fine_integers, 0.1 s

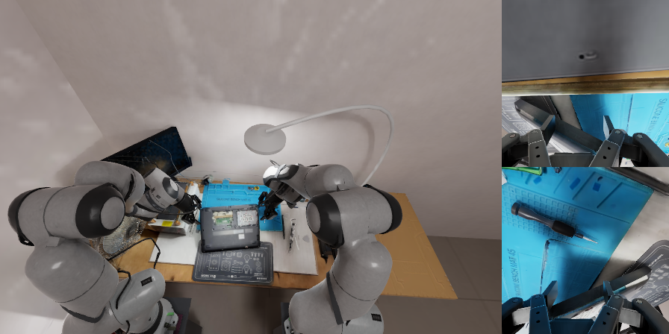R 458 -107 81, -20 49 -85, -93 -36 1, 66. L 422 193 81, -10 -51 -86, 99 -12 -4, 70. Camera -84 -49 1086, 65 0 -76, 4 -100 3
45818,-10743,8135,-22764,15574,6561,6614,42198,19329,8082,20508,18289,-6043,7004

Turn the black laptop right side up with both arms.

44799,-10318,9560,-22847,14305,7750,6618,41356,18630,9398,20551,16736,-7013,7040
